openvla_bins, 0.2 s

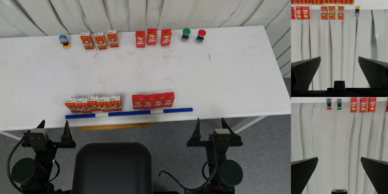R 219 83 689, -1 -88 47, -100 0 0, 79. L -311 92 706, 3 -84 54, -100 -1 3, 79. Camera 927, 0 -39 -92

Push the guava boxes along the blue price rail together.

128 128 128 128 128 128 242 128 128 128 128 127 127 242
